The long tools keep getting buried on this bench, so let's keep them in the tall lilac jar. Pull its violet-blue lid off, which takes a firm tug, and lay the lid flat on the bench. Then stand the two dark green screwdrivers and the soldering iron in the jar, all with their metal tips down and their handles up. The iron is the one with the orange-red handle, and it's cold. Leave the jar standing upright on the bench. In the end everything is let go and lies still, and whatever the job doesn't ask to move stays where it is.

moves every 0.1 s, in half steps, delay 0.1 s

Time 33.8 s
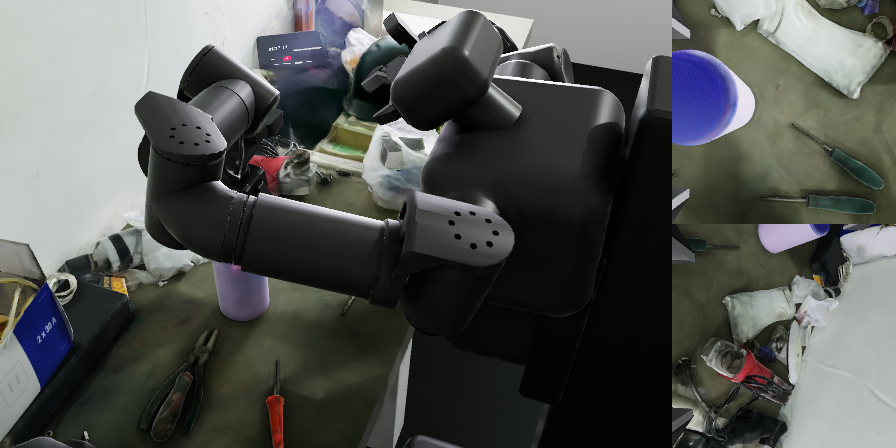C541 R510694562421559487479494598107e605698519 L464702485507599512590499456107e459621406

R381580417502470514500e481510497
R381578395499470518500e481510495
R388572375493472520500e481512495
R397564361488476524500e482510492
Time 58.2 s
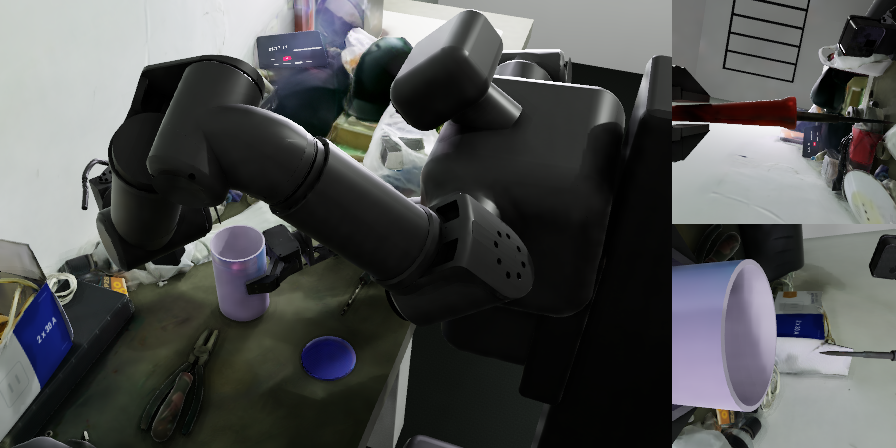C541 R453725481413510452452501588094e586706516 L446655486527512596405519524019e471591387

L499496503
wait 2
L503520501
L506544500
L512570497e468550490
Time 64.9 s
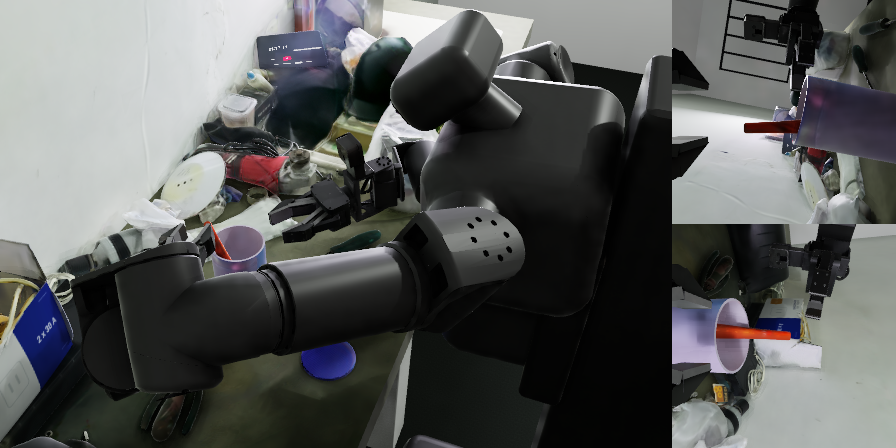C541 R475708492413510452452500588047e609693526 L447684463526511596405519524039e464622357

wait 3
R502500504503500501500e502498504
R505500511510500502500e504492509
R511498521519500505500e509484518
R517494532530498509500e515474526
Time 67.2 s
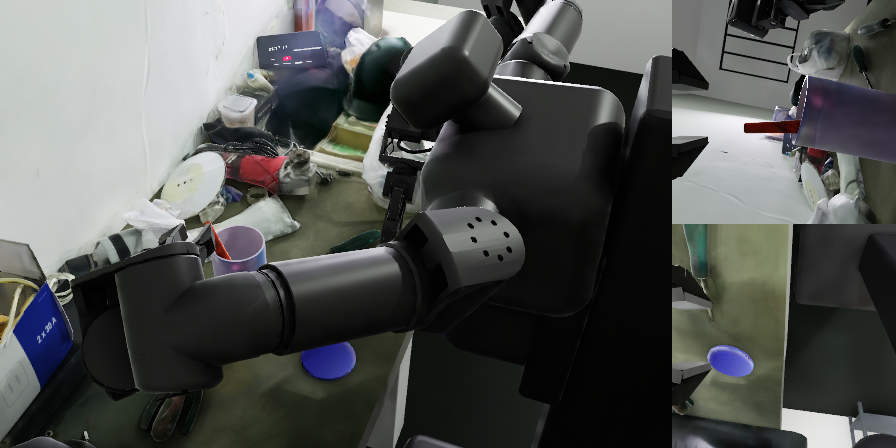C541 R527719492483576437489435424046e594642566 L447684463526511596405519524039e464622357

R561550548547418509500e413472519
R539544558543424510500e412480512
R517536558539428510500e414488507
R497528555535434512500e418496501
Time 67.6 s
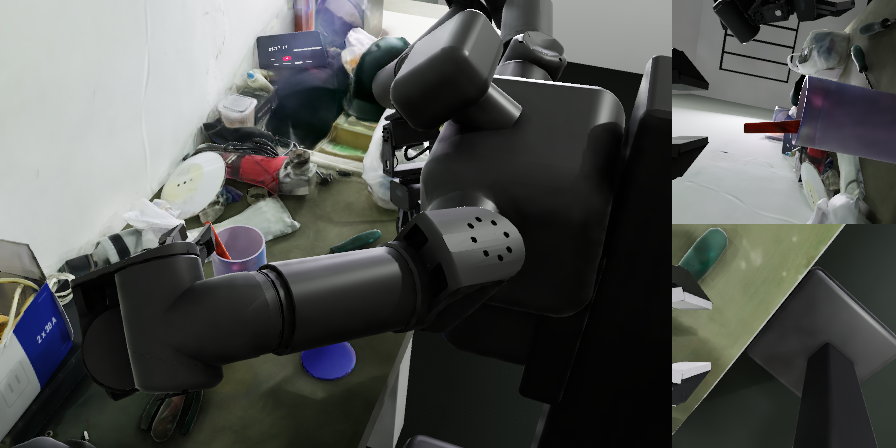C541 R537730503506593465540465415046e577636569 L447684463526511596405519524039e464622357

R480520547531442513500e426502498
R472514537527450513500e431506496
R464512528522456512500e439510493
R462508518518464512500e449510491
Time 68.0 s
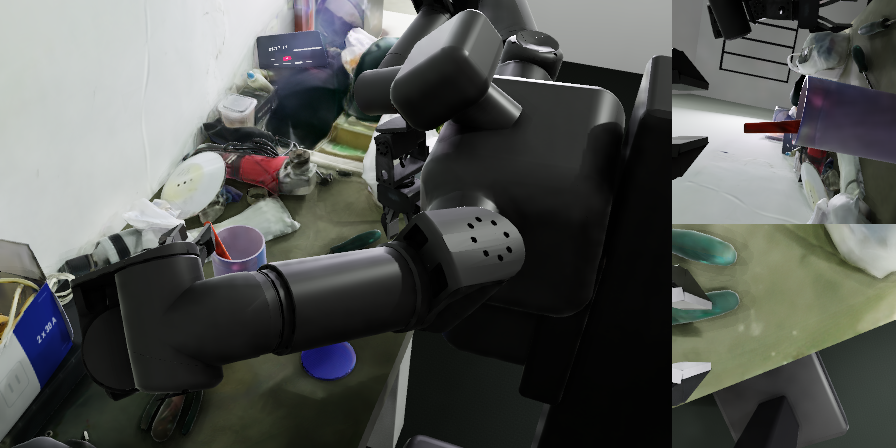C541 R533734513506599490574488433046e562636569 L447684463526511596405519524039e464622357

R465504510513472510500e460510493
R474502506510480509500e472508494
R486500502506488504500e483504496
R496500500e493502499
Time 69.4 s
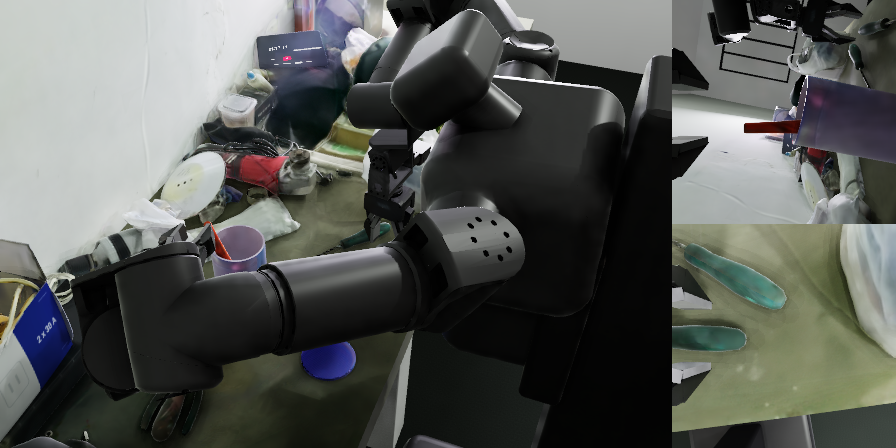C541 R526738516500600500585500448046e553639567 L447684463526511596405519524039e464622357

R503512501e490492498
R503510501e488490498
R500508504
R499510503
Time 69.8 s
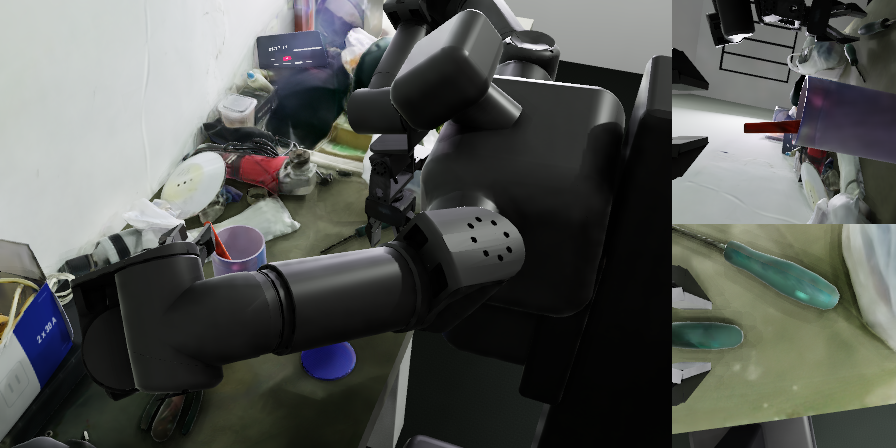C541 R527740515500600500585500447046e552639567 L447684463526511596405519524039e464622357

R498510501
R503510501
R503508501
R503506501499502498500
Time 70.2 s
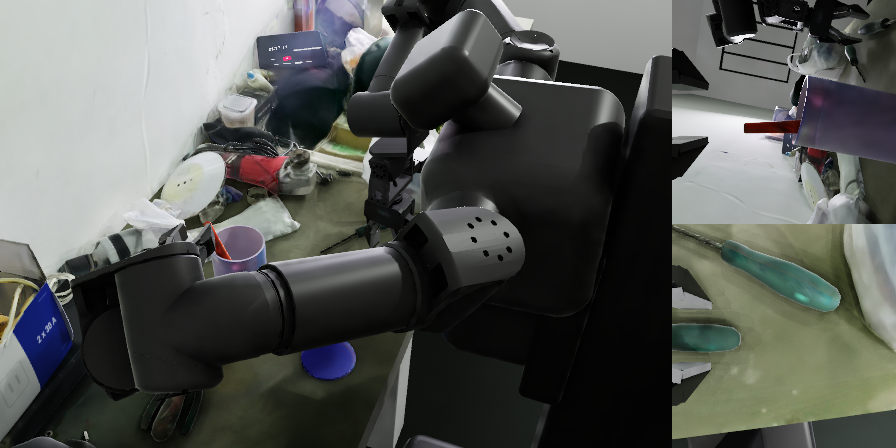C541 R526742515500600500585500447046e552640567 L447684463526511596405519524039e464622357

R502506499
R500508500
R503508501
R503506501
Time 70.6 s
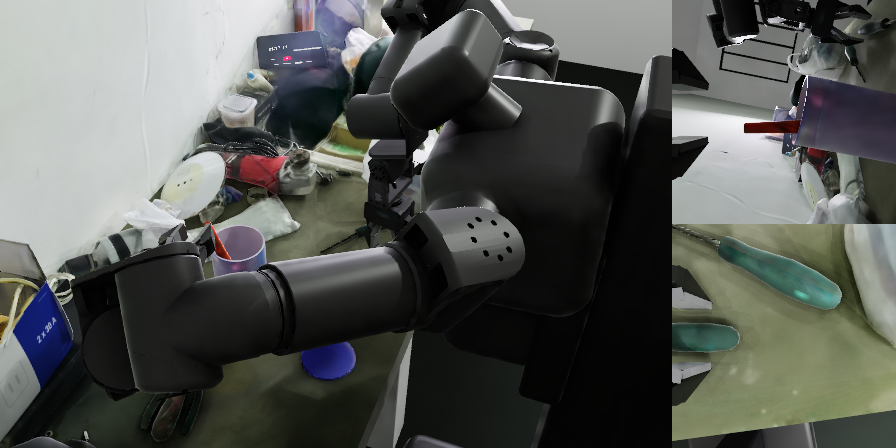C541 R526743515500600500585500447046e551640567 L447684463526511596405519524039e464622357

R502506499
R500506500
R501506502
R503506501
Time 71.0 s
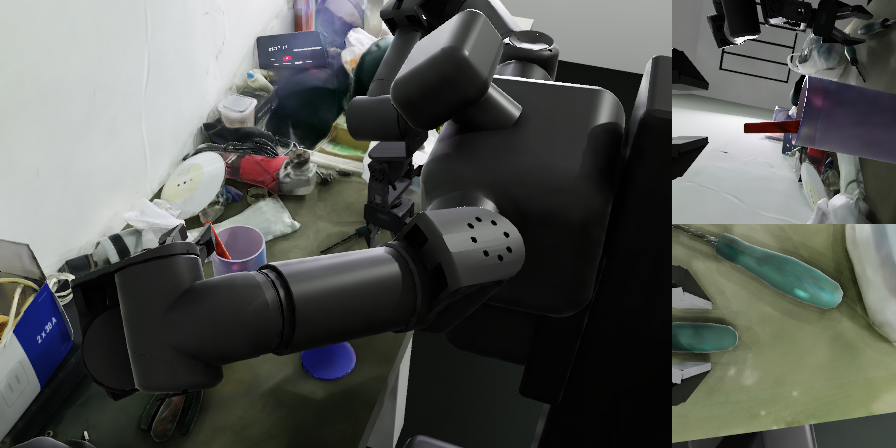C541 R526744515500600500585500447046e551641567 L447684463526511596405519524039e464622357

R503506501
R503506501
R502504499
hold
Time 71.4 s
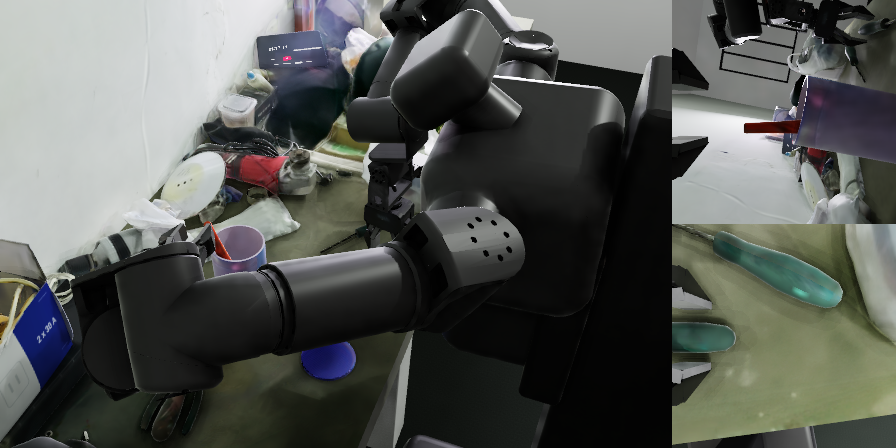C541 R526745515500600500585500447046e551641567 L447684463526511596405519524039e464622357

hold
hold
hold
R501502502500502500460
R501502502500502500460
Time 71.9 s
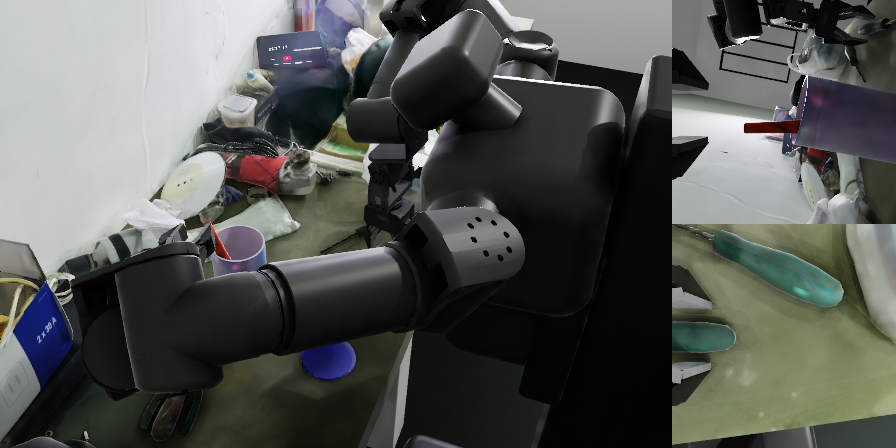C541 R526745515500600500585500447040e551641567 L447684463526511596405519524039e464622357

R503500501500500500466
R500500500500500500475
R500500500500500500475
R500500500500500500475
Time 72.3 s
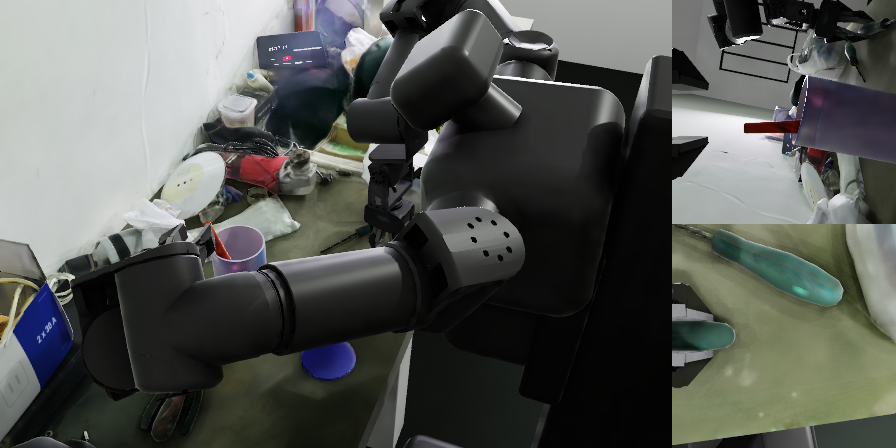C541 R526745515500600500584500446025e551641567 L447684463526511596405519524039e464622357

R500474500
R500448500
R487416495496506500490
R484398492491512495490
R474414489486520493490
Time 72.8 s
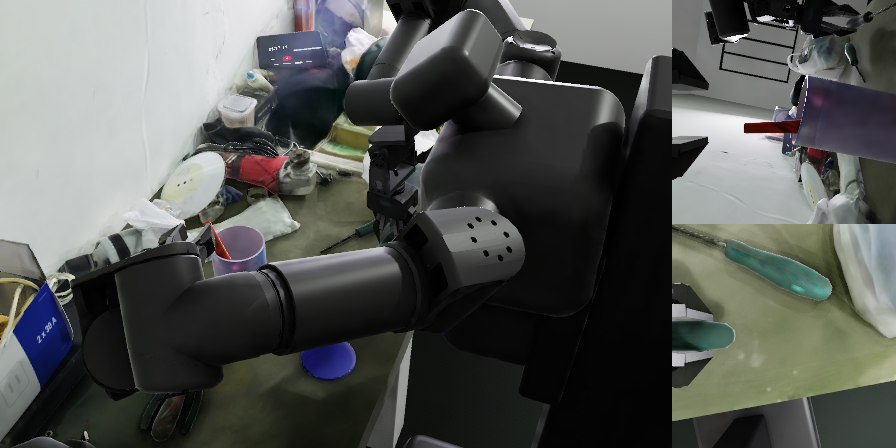C541 R528734514505600497582494443025e553636567 L447684463526511596405519524039e464622357

R468438485483524490490
R471452486483528485490e497466497
R472452485483528485490e494468496
R473452487483528485490
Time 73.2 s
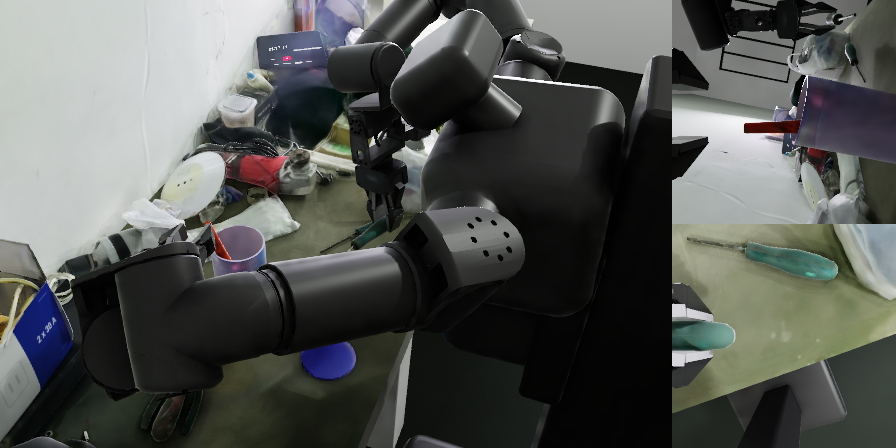C541 R525721510514597482569477432025e555629568 L447684463526511596405519524039e464622357

R474454485481528484490
R474454485481526484490
R474454485482526483490
R476454484482528483490
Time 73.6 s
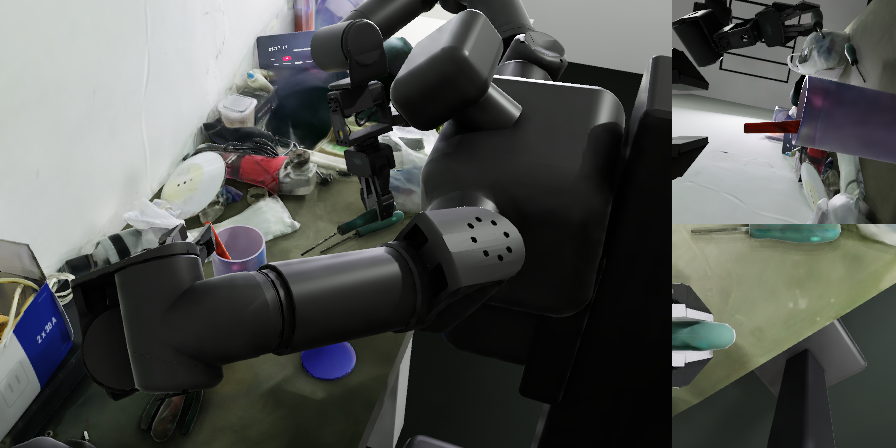C541 R521711506522591465550459424025e555626567 L447684463526511596405519524039e464622357

R476454484482528483490
R479456485482528483490e496476495
R478456483482526483490e496474495
R477456486482526483490
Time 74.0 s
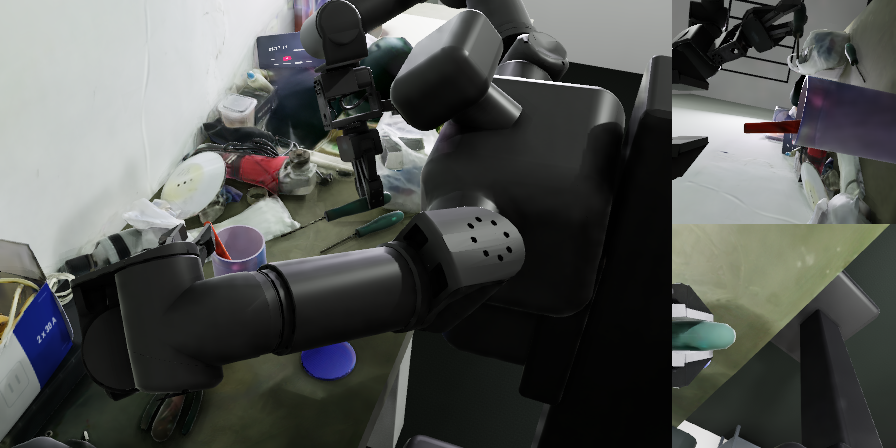C541 R517702502525582448528443423025e554623567 L447684463526511596405519524039e464622357

R477458486482528483490
R477460486482528482490
R477462486482528483490
R477462486482528483490
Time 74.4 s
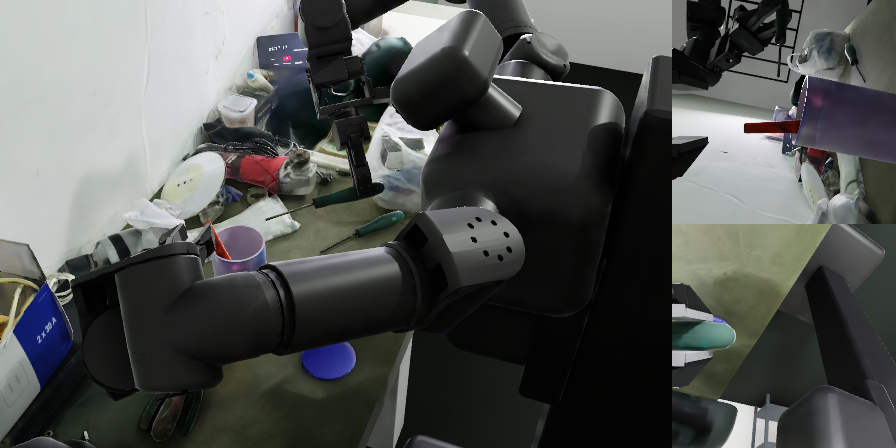C541 R513693498523570432505430429025e554621566 L447684463526511596405519524039e464622357

R477464486482528482490
R475466487482528482490e498484496
R475468487482526483490e498482496
R475466487482526483490
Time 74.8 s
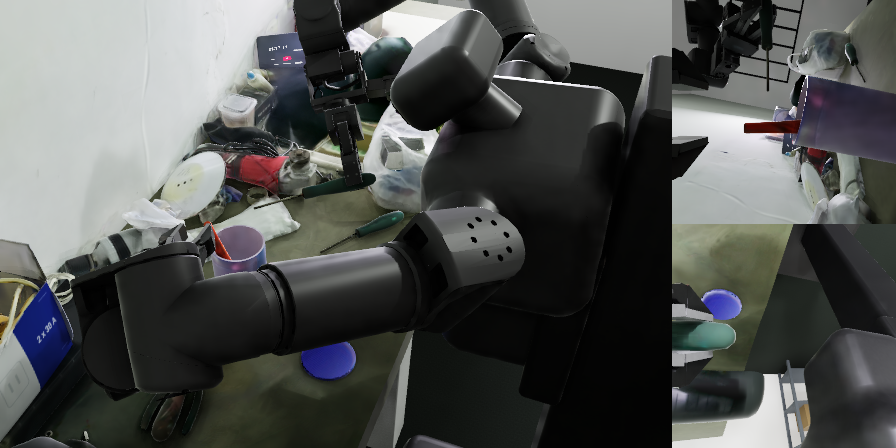C541 R509685494516556419481421442025e554619566 L447684463526511596405519524039e464622357

R475468487482526482490
R475470487482528482490
R474472485482528482490
R476472484482526482490
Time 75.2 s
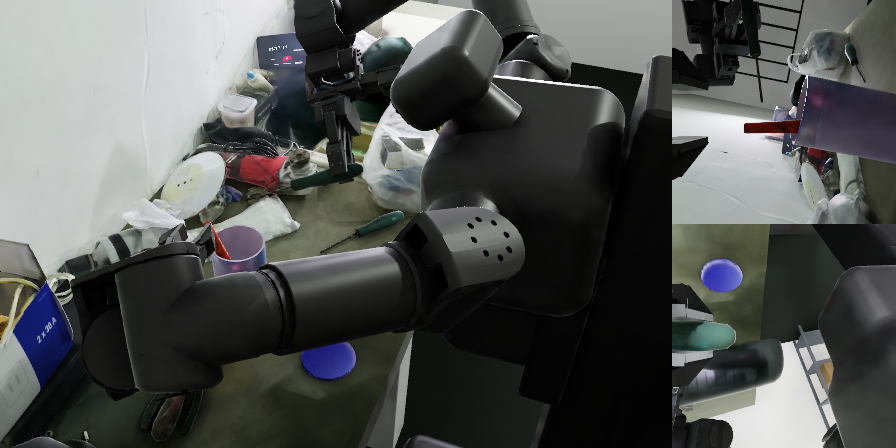C541 R503678491505542410460418459025e555617566 L447684463526511596405519524039e464622357

R477474486482526482490
R476474484482526482490
R476474484480526482490
R476474484480526482490
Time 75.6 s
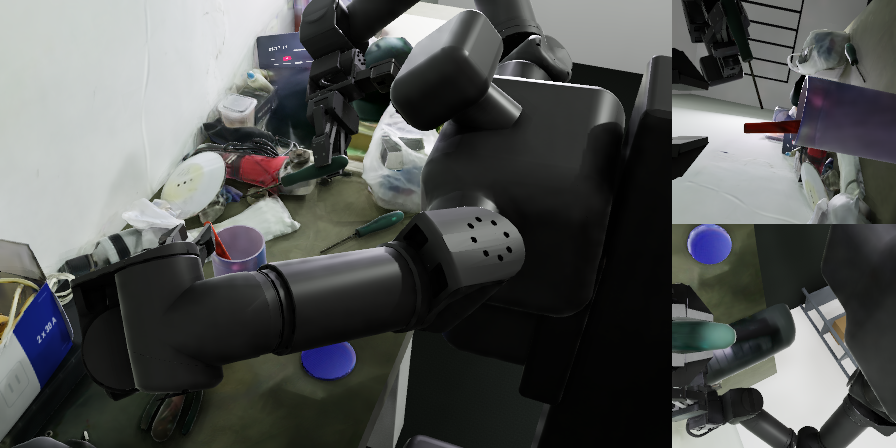C541 R497672488491529405443420481025e557617566 L447684463526511596405519524039e464622357

R476476484480526482490
R476476484482526482490
R473476483482526482490
R476478484482524483490
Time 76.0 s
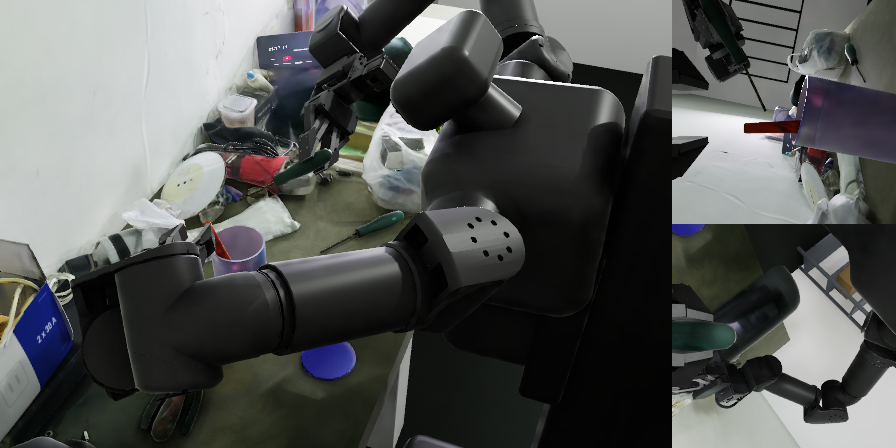C541 R491668485475518405431428504025e560616566 L447684463526511596405519524039e464622357

R479482487483520485490
R485484489487516490490
R482486488487516490490
R479482487484520487490
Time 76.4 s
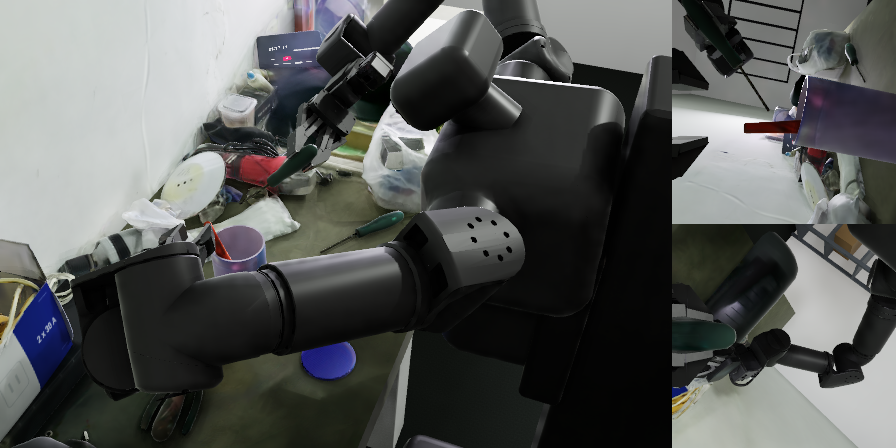C541 R486665483463511408426436523025e562616567 L447684463526511596405519524039e464622357

R484486487487516488490
R484486487487516490490
R478484488487520488490
R484486487487516488490
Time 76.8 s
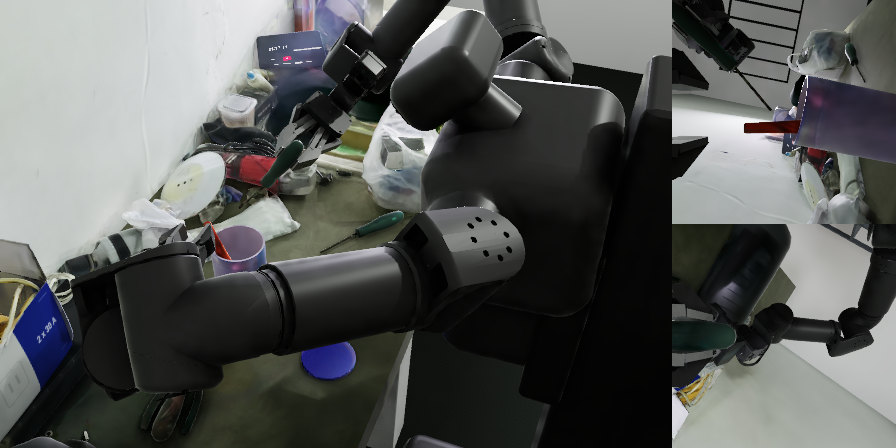C541 R482662481450505413426446539025e562616567 L447684463526511596405519524039e464622357

R486484486487514488490
R482486488487516488490
R484486487487516490490
R492490490493508494490
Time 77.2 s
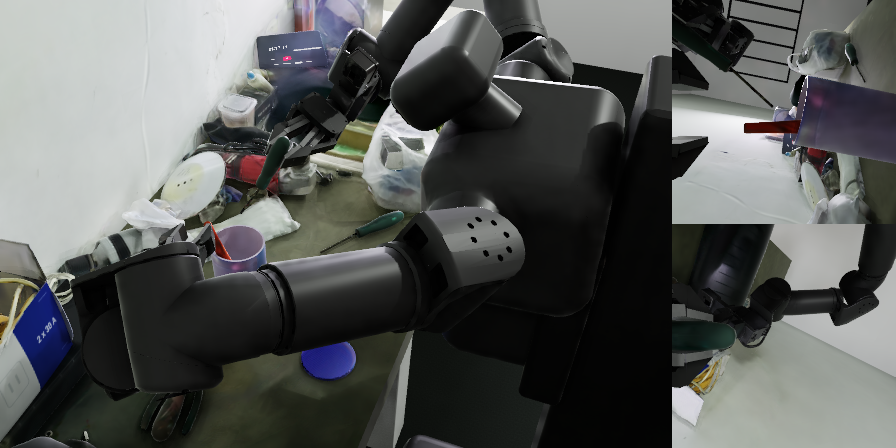C541 R477660479440502420427457554025e562615566 L447684463526511596405519524039e464622357

R495492487493506494490
R487490490492510492490
R488488487490510491490
R491488489491510493490
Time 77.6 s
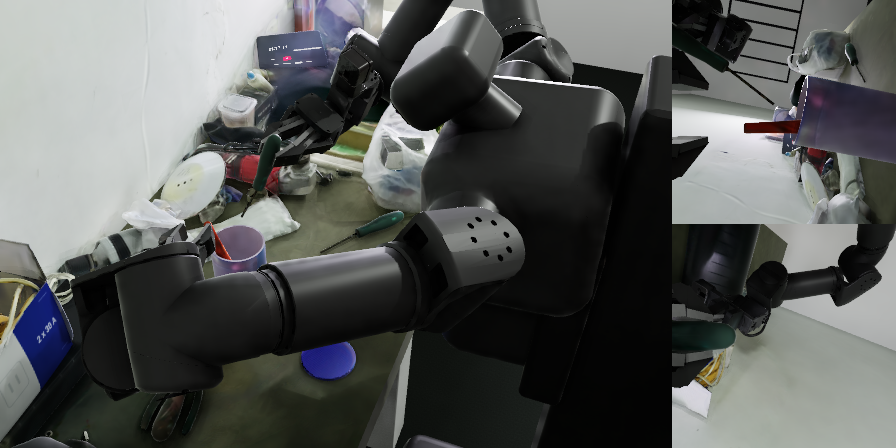C541 R475658478434501425430465562025e561614566 L447684463526511596405519524039e464622357

R495492489494506496490
R494494492496506495490
R492494492495508493490
R494490490494506496490
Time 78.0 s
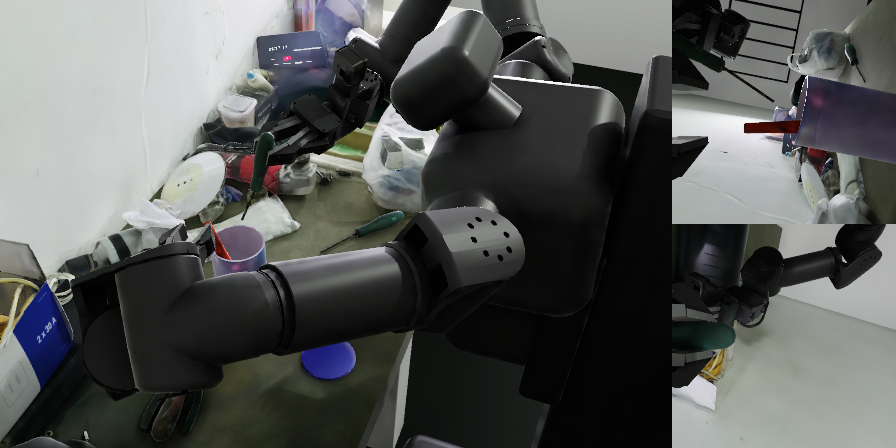C541 R473657478429501430433471568025e560614566 L447684463526511596405519524039e464622357

R494490490495504498490
R494494492494504496490
R497494493496504495490
R497494493497504497490
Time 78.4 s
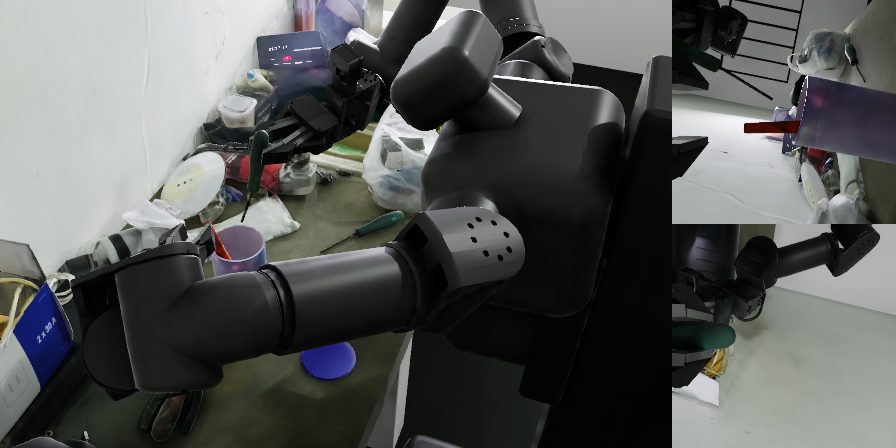C541 R471656477426500433435476572025e559613565 L447684463526511596405519524039e464622357

R497492493497504499490
R497494493497502499490
R497496493497502497490
R498496494
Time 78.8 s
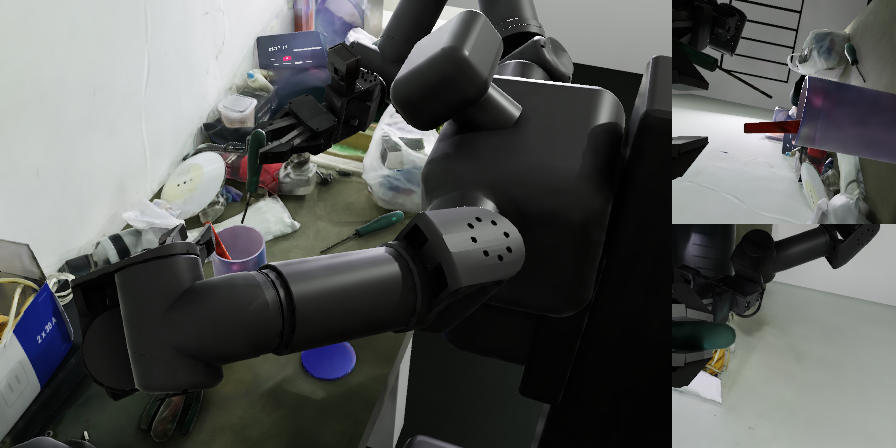C541 R470656476424501435437478574025e558613565 L447684463526511596405519524039e464622357

R500494494497502499490
R498494494497504497490
R499496492
R499496492497502499490
